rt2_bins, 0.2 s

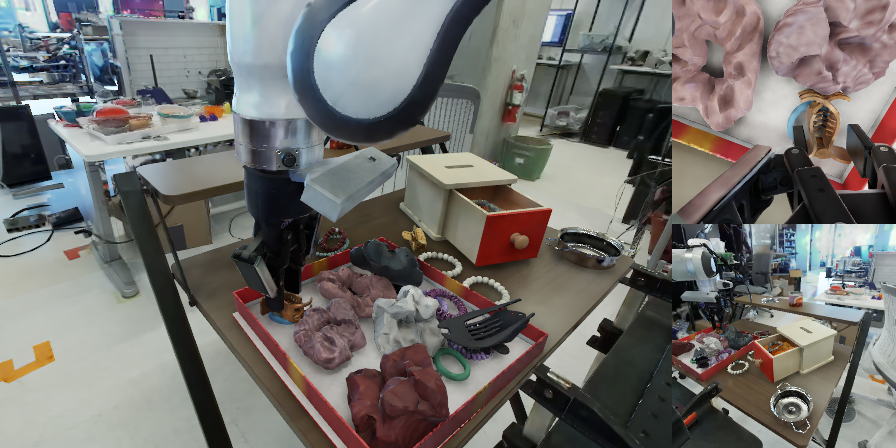R 611 238 43, 0 0 -100, -43 90 0, 36. Camera 278 428 336, 69 -55 -46, -61 -79 4

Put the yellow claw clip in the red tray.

0 128 128 130 128 128 128 152
